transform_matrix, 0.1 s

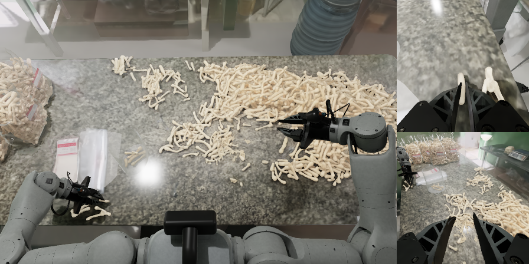R 398 -294 371, 38 75 -54, 89 -45 0, 33. L 226 390 28, -9 -60 -79, -99 15 0, 10. Camera -23 -37 1195, 44 2 -90, 0 -100 -2
right matrix: 0.242 0.893 0.378 0.398 0.480 -0.449 0.754 -0.294 0.843 -0.001 -0.537 0.371; gripper: 0.033
left matrix: -0.119 -0.989 -0.088 0.226 -0.783 0.148 -0.605 0.390 0.611 -0.003 -0.792 0.028; gripper: 0.010

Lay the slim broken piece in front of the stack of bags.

right matrix: 0.242 0.893 0.378 0.398 0.480 -0.449 0.753 -0.294 0.843 -0.001 -0.538 0.371
left matrix: -0.120 -0.989 -0.089 0.226 -0.780 0.150 -0.608 0.389 0.614 -0.004 -0.789 0.024; gripper: 0.007
